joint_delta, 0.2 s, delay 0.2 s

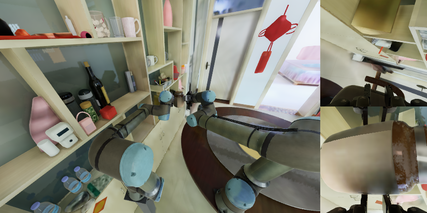R joints -49 -84 -112 -15 79 110, 583 -43 451, 77 41 -49, 52 4 85, 22. L joints -101 -81 -111 -22 94 78, 562 81 456, 84 -8 -54, 55 11 83, 22. Camera -247 21 915, 82 18 -54, 16 -98 -8

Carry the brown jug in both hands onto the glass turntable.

R485504478519509496499 L474474497530504489501
